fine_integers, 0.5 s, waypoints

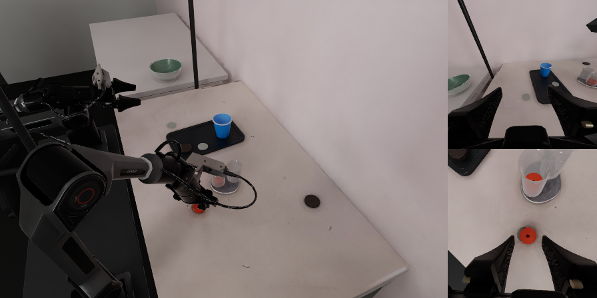R 263 -128 47, 26 24 -93, 68 -74 0, 52. L 184 294 165, 97 0 -26, 0 -100 -1, 94. Camera 142 -600 702, 29 67 -69, 92 -39 0
26308,-12753,4669,-27628,-10734,-5106,5242,18422,29444,16525,-24886,102,-19148,9375

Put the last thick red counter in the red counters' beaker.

25384,-13244,449,-27769,-10768,-4531,5258,18428,29435,16522,-24897,91,-19152,9380
